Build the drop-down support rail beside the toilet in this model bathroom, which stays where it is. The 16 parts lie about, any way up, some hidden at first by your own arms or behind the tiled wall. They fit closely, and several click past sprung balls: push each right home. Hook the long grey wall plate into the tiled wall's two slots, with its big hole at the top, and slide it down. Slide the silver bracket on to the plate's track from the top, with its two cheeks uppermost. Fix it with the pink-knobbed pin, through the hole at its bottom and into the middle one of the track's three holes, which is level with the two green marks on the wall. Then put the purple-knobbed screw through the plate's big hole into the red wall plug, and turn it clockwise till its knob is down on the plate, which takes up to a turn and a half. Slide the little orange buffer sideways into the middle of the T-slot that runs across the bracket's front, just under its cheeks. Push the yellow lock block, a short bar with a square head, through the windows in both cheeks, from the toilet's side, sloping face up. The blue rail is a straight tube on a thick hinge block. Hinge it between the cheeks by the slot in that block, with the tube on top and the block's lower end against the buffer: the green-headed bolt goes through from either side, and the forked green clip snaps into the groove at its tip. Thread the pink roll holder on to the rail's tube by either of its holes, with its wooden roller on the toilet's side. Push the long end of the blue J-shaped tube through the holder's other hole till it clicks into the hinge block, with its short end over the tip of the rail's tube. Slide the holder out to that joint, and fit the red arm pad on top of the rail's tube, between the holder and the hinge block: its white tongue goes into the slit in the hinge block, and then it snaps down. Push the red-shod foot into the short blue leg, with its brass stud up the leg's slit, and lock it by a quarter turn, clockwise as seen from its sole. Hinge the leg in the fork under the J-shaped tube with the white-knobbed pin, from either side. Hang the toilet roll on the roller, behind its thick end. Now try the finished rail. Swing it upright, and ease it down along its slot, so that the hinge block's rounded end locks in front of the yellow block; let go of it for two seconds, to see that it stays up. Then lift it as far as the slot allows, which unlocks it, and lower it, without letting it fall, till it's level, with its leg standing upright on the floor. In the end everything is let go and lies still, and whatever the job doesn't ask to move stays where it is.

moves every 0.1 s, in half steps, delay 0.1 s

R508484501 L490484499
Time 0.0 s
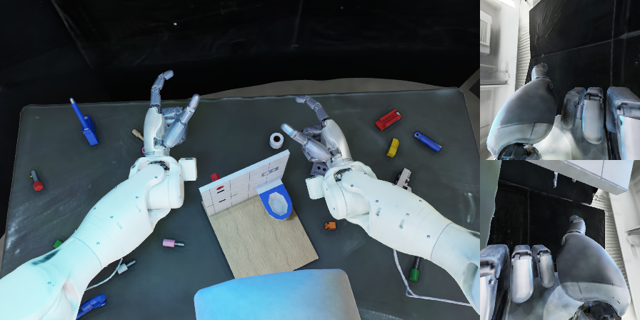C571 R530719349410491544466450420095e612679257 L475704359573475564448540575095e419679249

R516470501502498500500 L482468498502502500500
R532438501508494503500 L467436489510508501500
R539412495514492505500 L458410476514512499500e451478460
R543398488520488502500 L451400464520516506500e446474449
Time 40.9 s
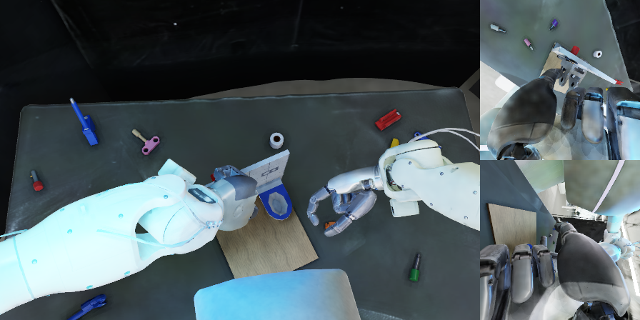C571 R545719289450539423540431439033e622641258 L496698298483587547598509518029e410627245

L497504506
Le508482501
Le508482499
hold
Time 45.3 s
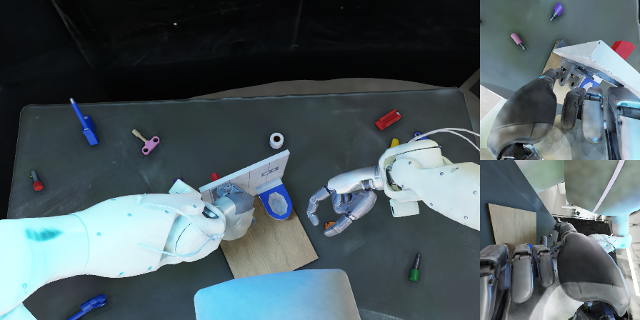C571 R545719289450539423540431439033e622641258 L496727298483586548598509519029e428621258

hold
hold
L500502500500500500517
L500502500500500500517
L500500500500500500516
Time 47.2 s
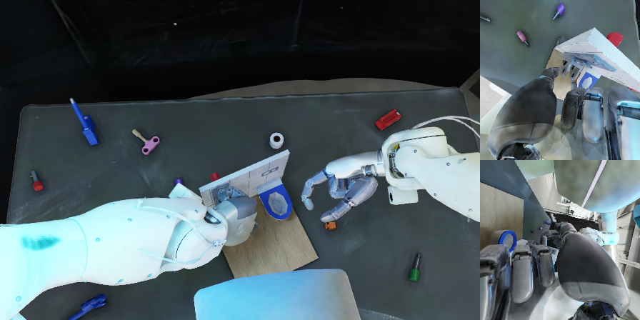C571 R540706295443538427549444433033e623640257 L497721295483586548598509519042e430614256

R497434534528516527500e536516459 L567478490501500484500
R513438535528520523500 L597482490502500476500
R531436539533524517500 L613490490503498470496
R545438540535526513500 L619494490501496468500
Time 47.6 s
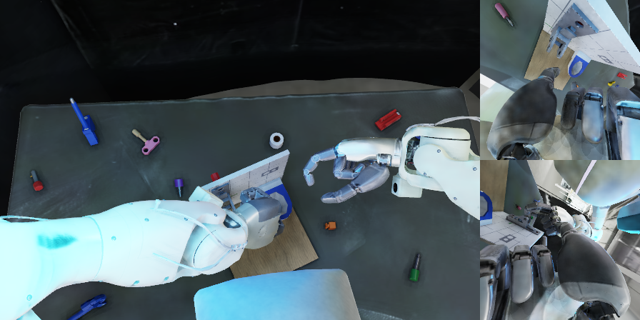C571 R540692302428539443548469418033e629642248 L513716293495587549598495519042e434616259

R559440539538528505500 L619496492499492466500
R567440538538528499500 L619492494497488464500
R571442534539526495500 L617490498494478459500
R572446530541526492500 L614488504490472455500
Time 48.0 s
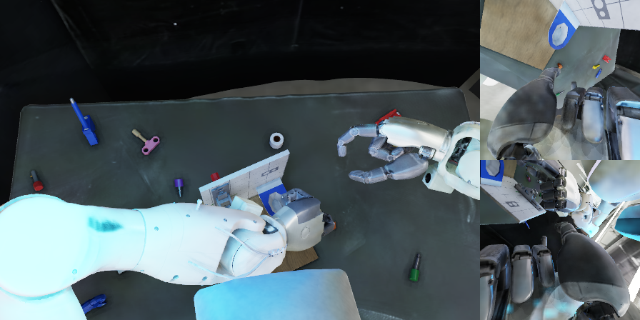C571 R552679310418550471531496405033e637642234 L538715293513586549591470528040e442628267

R560466523537522487500 L587496516484464458500e518604524
R549484516533518485500 L562504524479458462500e495638512
R527508508521510490500 L533522531474454472494
R512526501508504497500 L513538533470454477494
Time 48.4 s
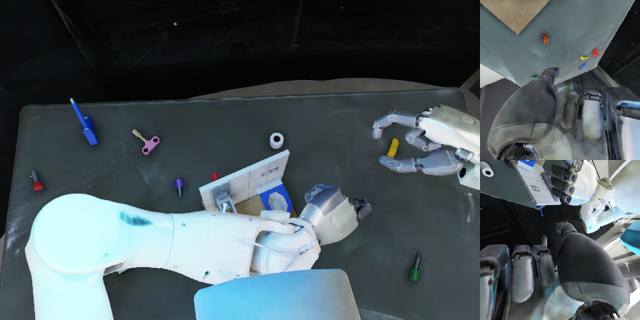C571 R564674315421561497518518403033e640644223 L555714297525586544567452556039e446652270

R504520498 L494562528463454483500e493704425
R502506500 L484580519459454486500e512674409
R500500500 L484598501455460492500
L489608485450466494500
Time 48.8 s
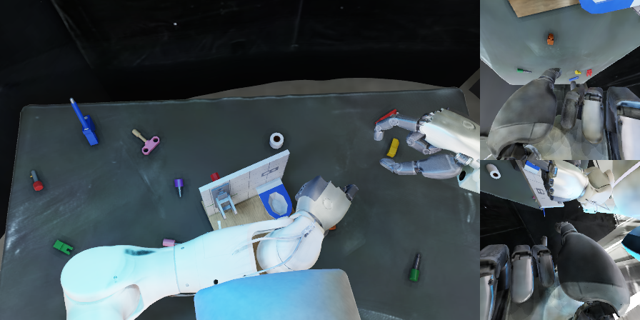C571 R565677315422562499517520404033e641645222 L554728303523594527538466586034e445690257

L504596474459478492500
L519584468466490493500
L520556480480496494500e531536465
L515532489492500497500e525530468
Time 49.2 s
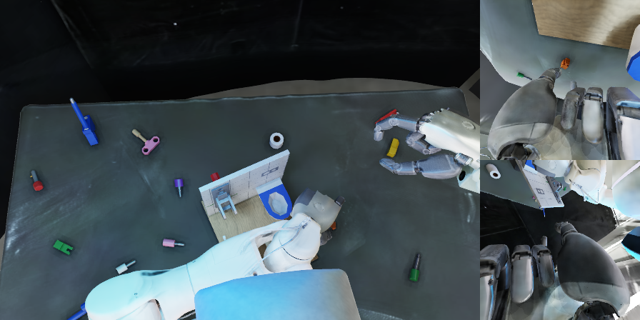C571 R565677315422562499517520404033e641645222 L555748298524597503525491597034e452702247

L508516495
hold
hold
hold
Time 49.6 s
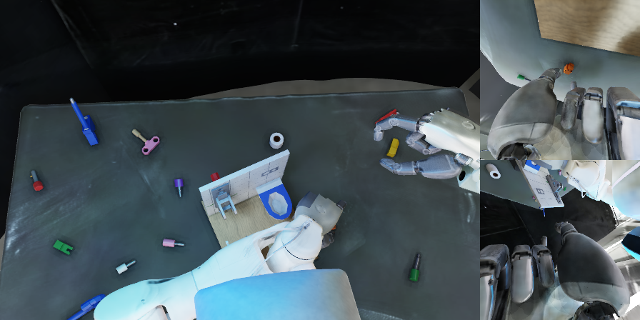C571 R565677315422562499517521404033e641645222 L557751297525597500525494597034e455705243

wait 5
L502518498
L504536498500496500500
L504528496
L504514498
L502512500
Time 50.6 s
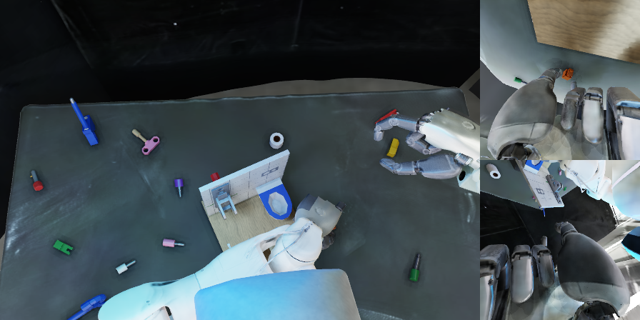C571 R565677315422562499517521404033e641645222 L557756297525597501523493597034e456706243

L502512498
L502508498
L502506498
L502504500
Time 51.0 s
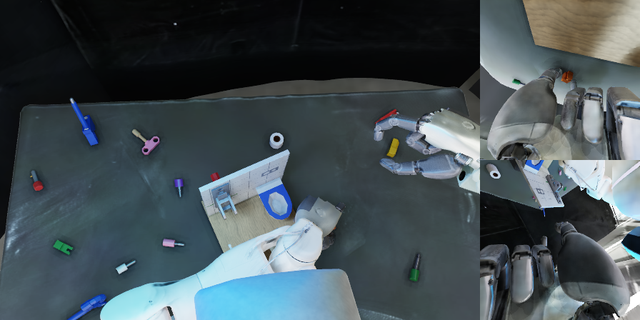C571 R565677315422562499517521404033e641645222 L558758297525597501523493597034e457706242

hold
Le501506492
Le501506492
L498504498
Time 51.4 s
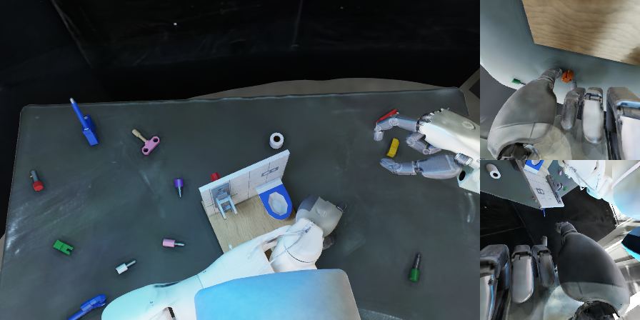C571 R565677315422562499517521404033e641645222 L558758297525597501523493597034e457706242

L498502498
hold
L498502498
L498502498
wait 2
L498502500500502500466
L498502500500502500466
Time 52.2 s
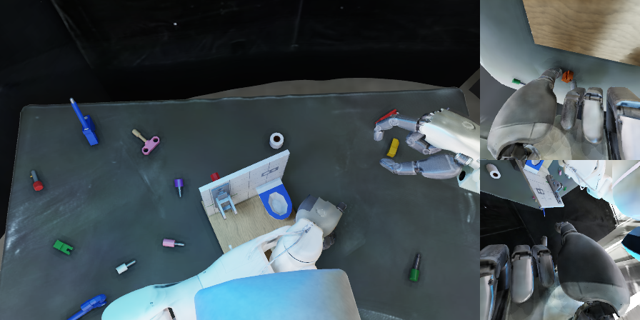C571 R565677315422562499517521404033e641645222 L558758297525597501523493597024e458707242

L502498502500500500489
L502498502500500500489
L500500500500500500489
hold
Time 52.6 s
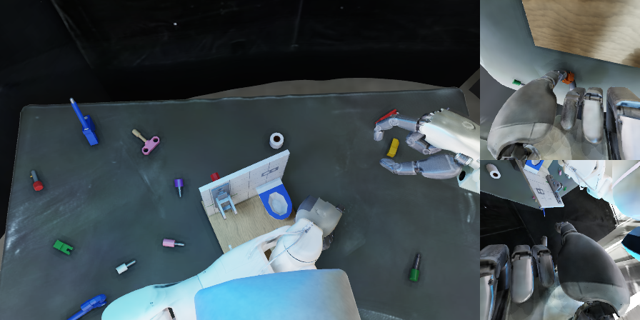C571 R565677315422562499517521404033e641645222 L558758297525597500524494597013e457707242

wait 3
L500490500
L500482500
L500474502
L500468500
L500468500
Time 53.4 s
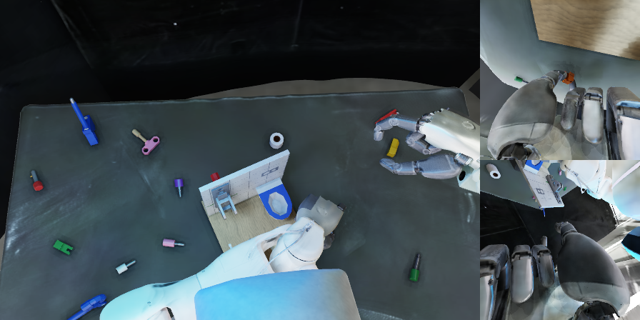C571 R565677315422562499517521404033e641645222 L558754297525597500524494597013e457706242

L500472502
L498486502
Le501506492
Le503506492
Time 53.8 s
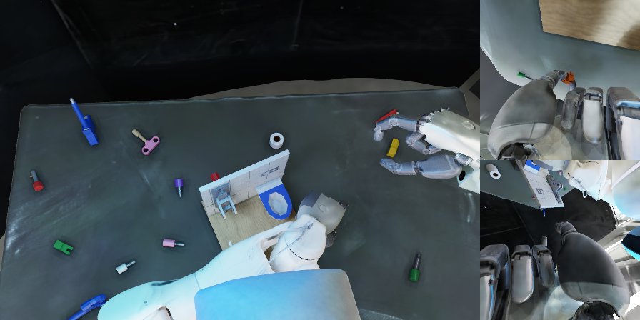C571 R565677315422562499517521404033e641645222 L558749297525597500524494597013e456706243

hold
hold
hold
L502482496498500498490
L503466494
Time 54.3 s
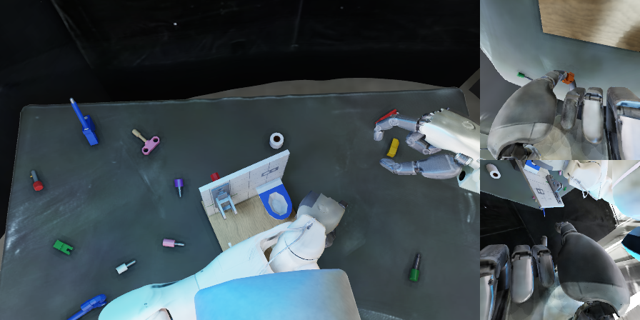C571 R565677315422562499517521404033e641645222 L558749297525597500524494597013e456706242

L477440488489502493490
L455418482477502486490
L432420478470504481490e449510465
L418428469466506477490e441510459
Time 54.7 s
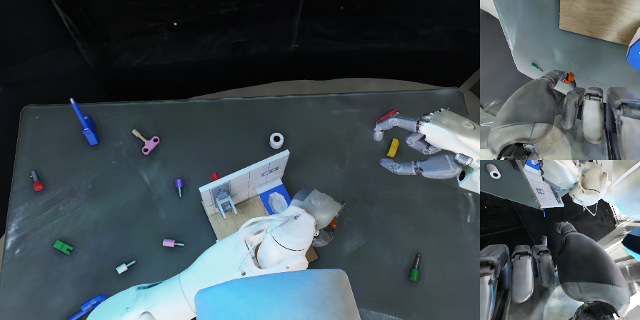C571 R565677315422562499517521404033e641645222 L552734293533594488525504597013e450706240

L415432462462506475490
L415430462462506475490
L419428467464506473490
L420426471464506471490e415462486
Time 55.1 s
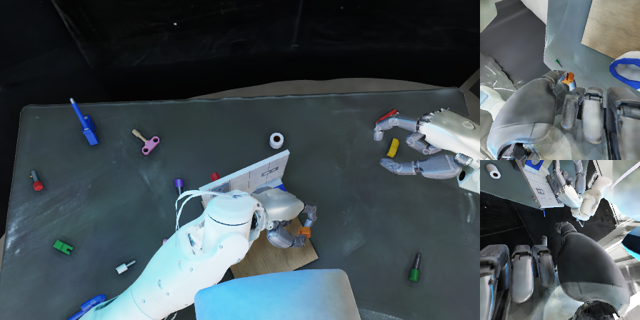C571 R565677315422562499517521404033e641645222 L534718286549578461533525591013e437706232

L423418481465502467490e404446494
L422414493469498467490
L425412503473496464490
L427412512475496460490e431446482
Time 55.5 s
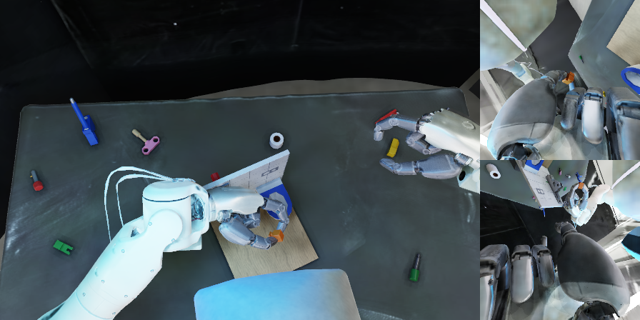C571 R565677315422562499517521404033e641645222 L518699282565550443543537582013e421698228

L428414522481494460490e431438484
L425416532485490463490
L425418536490490459490
L424422538494488459490
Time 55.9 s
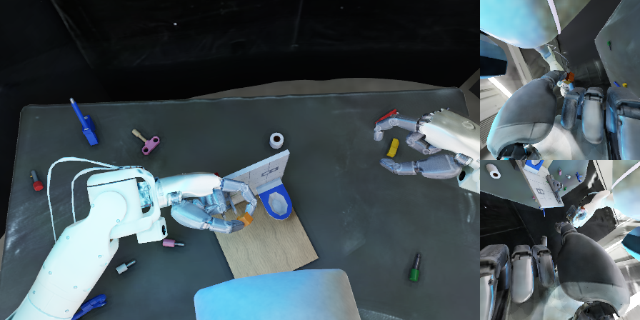C571 R565677315422562499517521404033e641645222 L502680287579520442550533580013e410689224

L435432532497488462490e471468483
L443440529499486462490e473470486
L475464512500490476490
L508488497501496488490
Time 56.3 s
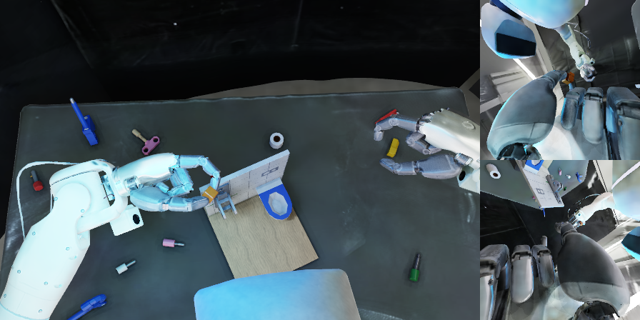C571 R565677315422562499517521404033e641645222 L490666293586495449551520584013e406685221

L510496495
hold
hold
hold
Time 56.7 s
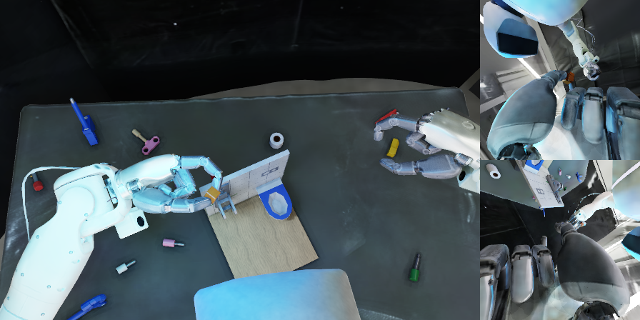C571 R565677315422562499517521404033e641644222 L491665293586492450551518584013e406686220

R506484503500498498500
R510468503
R485442509503486494500
R459424512503476488500
R423432507503470486500
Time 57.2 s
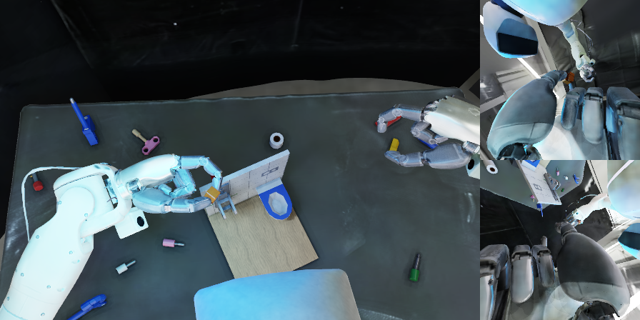C571 R563668316424565494525520405033e639642226 L491665293586492450551518584013e406686220

R401446503503468486500
R392460495501466486500
R389468486501468488500
R387476478503470492500
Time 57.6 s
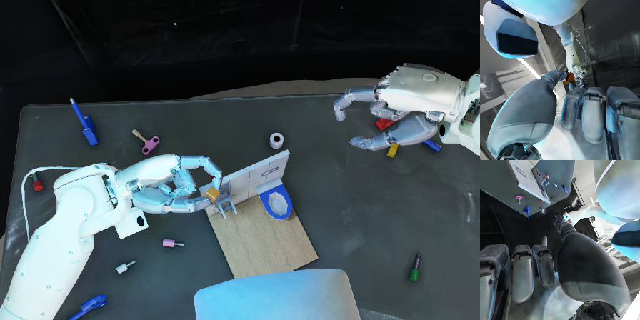C571 R543657316434573479548518414033e632634242 L491665293586492450551518584013e406686220

R390482474503470492500
R391488466501470494500e444488563
R391492458498472496500e443496559
R396504453498474496500
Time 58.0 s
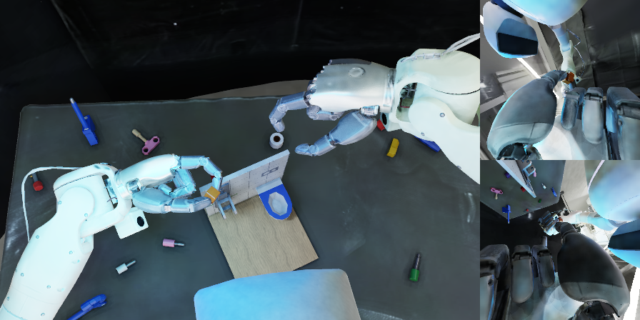C571 R519653310444576467566517427033e621628256 L491665293586492450551518584013e406686220

R398508447500474498500
R414520448500480500500
R428528450498486500500
R455526464498492500500
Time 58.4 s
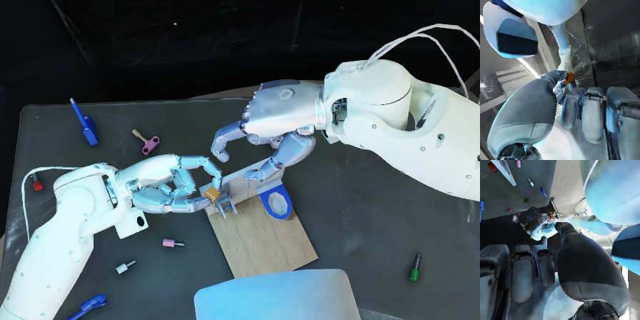C571 R500656300451576458577516438033e610627265 L491665293586492450551518584013e406686220

R476522478
R491512491e499516506
R496504498e502512504
hold
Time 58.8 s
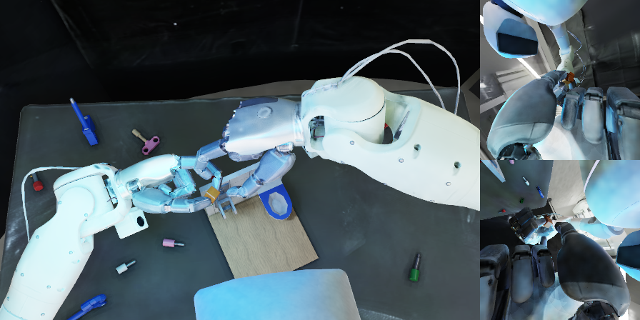C571 R495659295452576456579515440033e608629267 L491665293586492450551518584013e406686220

hold
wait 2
R491514491502500498500
R481528484504498498500
R485524487
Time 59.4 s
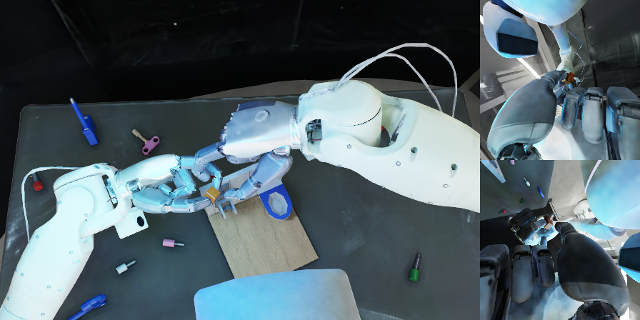C571 R494661294453577457579516441033e607630267 L491665293586492450551518584013e406686220

R493514491
R495510493
R494510495
R496508496
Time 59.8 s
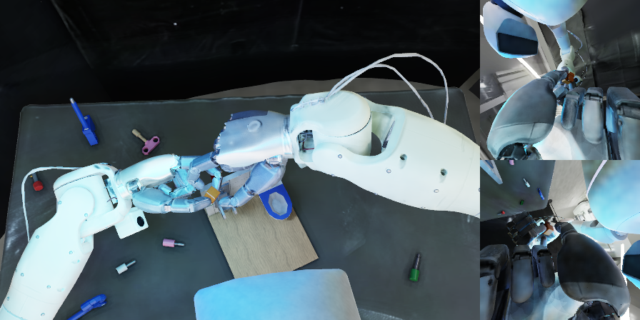C571 R492664293453577457579516441033e607631268 L491665293586492450551518584013e406686220

R498504498
R500502498500500500466
R500502500500500500466
R500502500500500500487
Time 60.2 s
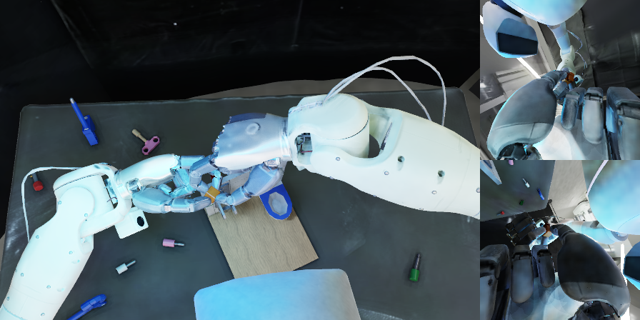C571 R491665292453577457579516441015e606631268 L491665293586492450550518584013e406686220

R500502500500500500487
R500500500500500498487
hold
hold
hold
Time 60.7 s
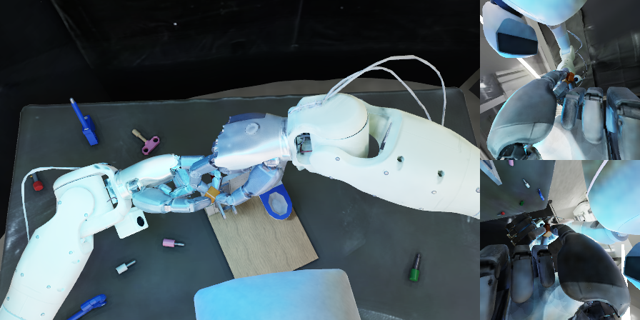C571 R491665292453577457579515441015e606631268 L491666293586492450550518584013e406686220

hold
L500500500500500500519
L500500500500500500519
L500500500500500500515
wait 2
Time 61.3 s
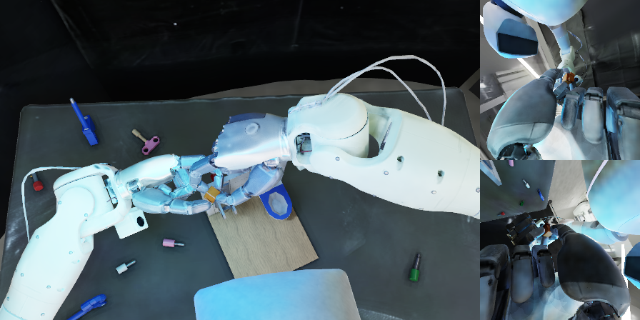C571 R491665292454578457579515441015e606631268 L491666293586492450551518584027e406686220

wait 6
L492502505
L485502509
L473502516
L462504523
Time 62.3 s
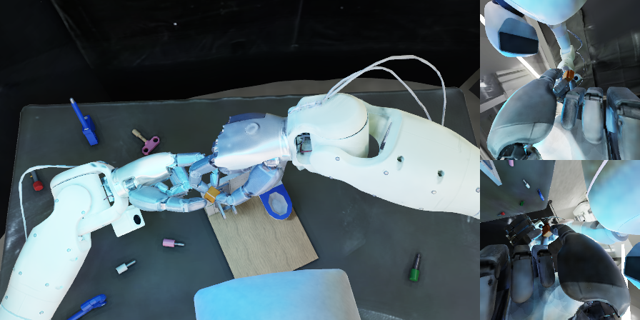C571 R491665292454578457579515441015e606631268 L488666294586492450550518584028e406686220

L477502512e490482505
L494500501e490484501
hold
hold
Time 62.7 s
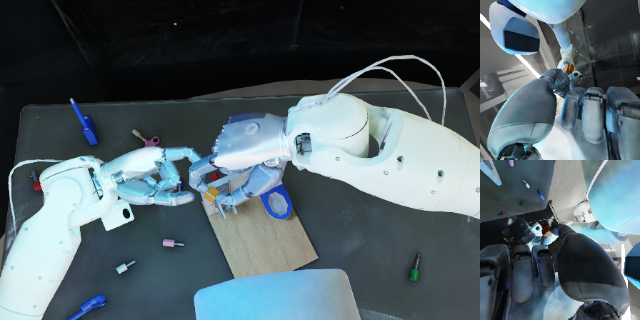C571 R491665292454578457579515441015e606631268 L484666296586492450550518584028e405683221

hold
R509496487492498501490
R519492472484496501490
R533500447466494501490
R541510427450494502490
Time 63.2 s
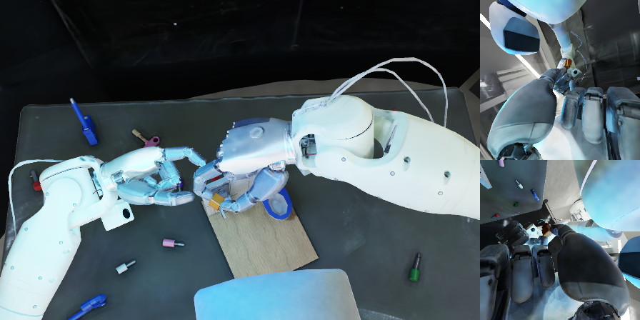C571 R494665287454573449581509442015e609632267 L484666296586492450550518584028e405683221

R541510427441494505490
R536506429437496509490
R532500437437498511490
R531492444439498513490
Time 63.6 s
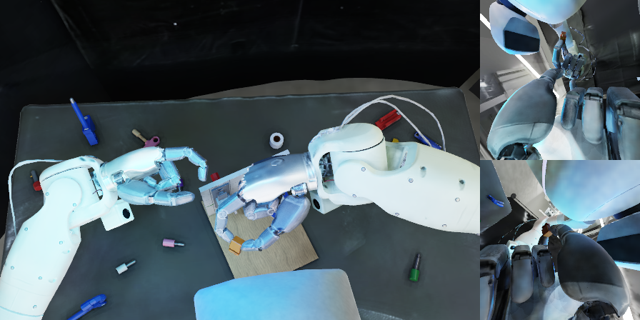C571 R502666272454541421583488446015e616639263 L484666296586492450550518584028e405683221

R526486458439500513490e530550477
R523482468438504515490e528552474
R522480480438506515490
R521476490438506515490
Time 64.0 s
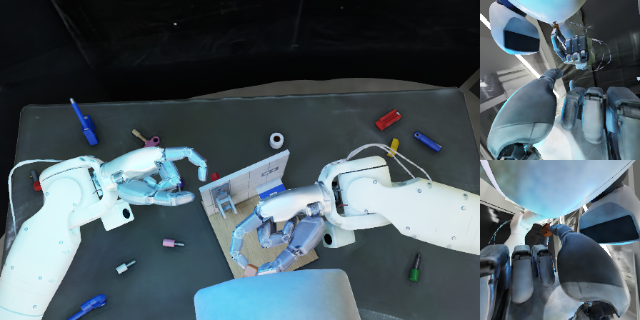C571 R507662263452496413585473454015e622648258 L484666296586492450550518584028e405683221

R518478504438508515490
R517480514438512515490
R516486525440514515490e516538475
R515492535441514513490e514538477
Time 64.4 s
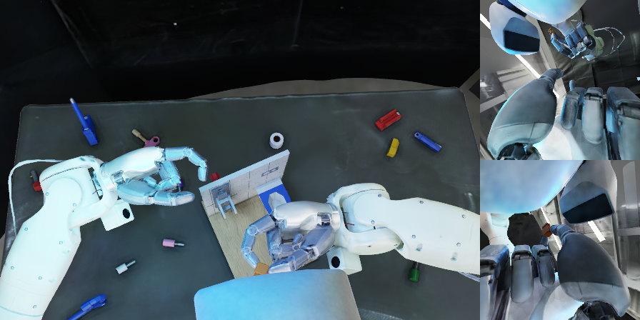C571 R511657264449452429585463463015e625653254 L484666296586492450550518584028e405683221

R514502545439516513490
R513508553439516511490
R513520559441518509490
R513528563441518507490
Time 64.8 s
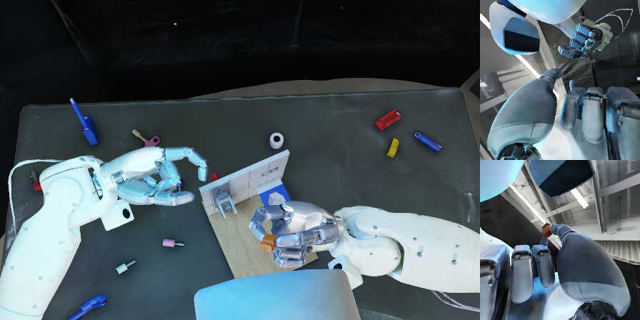C571 R514658275448422464585456472015e627659251 L484666296586492450550518584028e405683221

R514540566439518505490
R512552565439518505490e503526486
R513562563440518503490e501530488
R513572561440516503490
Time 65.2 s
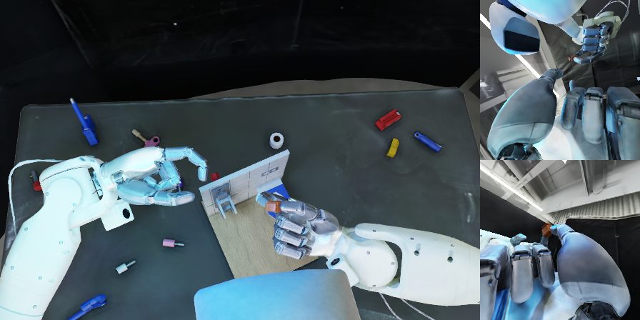C571 R517667290450414510584449482015e627663249 L484666296586492450550518584028e405683221

R511580557440514503490
R509588553440514503490
R508594545438512503490
R507598537438510503490
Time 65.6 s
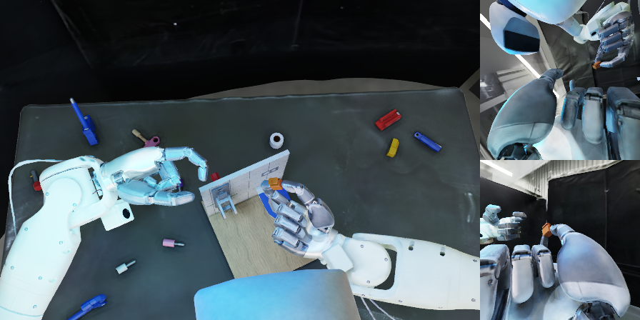C571 R519685302455428553584446498015e626667249 L484666296586492450550518584028e405683221

R504600528438508503490
R500602520437506505490
R497600512439506507490
R494600503439504509490
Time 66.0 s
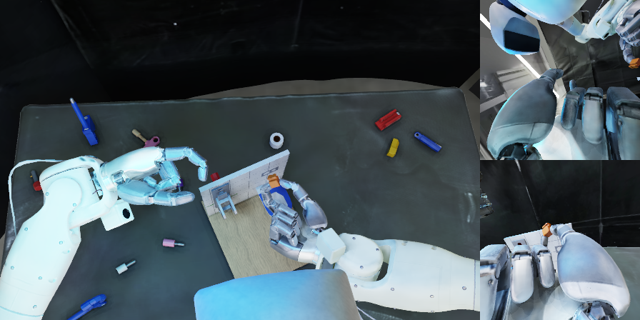C571 R520707308461461583586452518015e624670249 L484666296586492450550518584028e405683221

R486594495439502511490
R481586488439500513490
R472576481440498517490
R464568477440496519490e482530500
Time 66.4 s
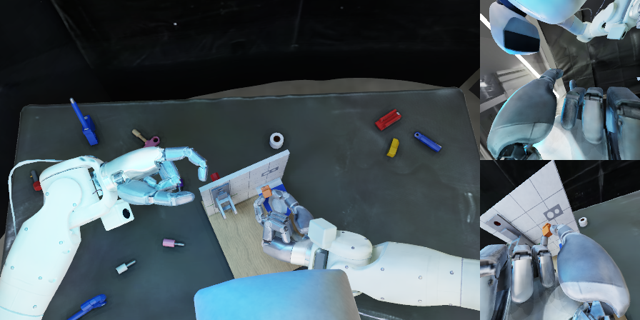C571 R517726307464499593590473535015e621675251 L484666296586492450550518584028e405683221

R452550476446494517490
R444532475454494518490
R451510484473496510490
R462498493490498503490
